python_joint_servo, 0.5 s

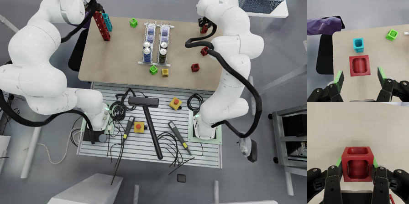R joints 13 32 -11 -89 7 122 -7, 693 -364 51, 0 1 -100, 14 -99 -1, 45. L joints 0 -22 -1 -135 0 144 1, 560 403 276, 50 0 -87, 0 -100 0, 74. Camera -213 -27 1042, 26 1 -96, 8 -100 1
right.servo_j([0.229, 0.562, -0.194, -1.556, 0.129, 2.131, -0.120])
right.gripper.move(0.045)
left.servo_j([0.004, -0.379, -0.014, -2.348, 0.003, 2.513, 0.011])
left.gripper.move(0.074)

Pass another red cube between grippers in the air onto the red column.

right.servo_j([0.138, 0.429, -0.079, -1.513, 0.404, 1.823, -0.256])
right.gripper.move(0.005)
left.servo_j([-0.147, -0.516, -0.043, -2.327, -0.080, 2.367, 0.117])
